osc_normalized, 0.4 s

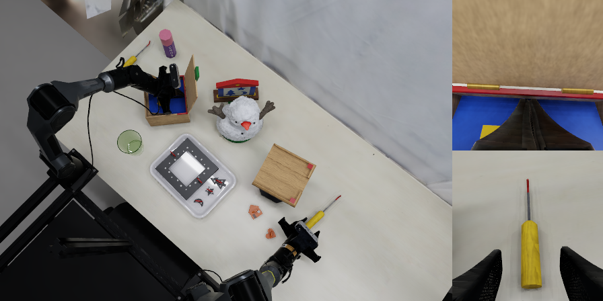R 383 -414 63, 81 -9 -58, -11 -99 -1, 50. L 427 203 92, 43 -37 -82, -65 -76 0, 0. Camera 170 -243 1273, 18 16 -97, 67 -74 0

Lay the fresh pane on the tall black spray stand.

[0.000, 0.000, 0.000, 0.000, 0.000, 0.000, 0.00, -0.056, 0.038, 0.222, 0.001, 0.003, -0.001, 1.00]
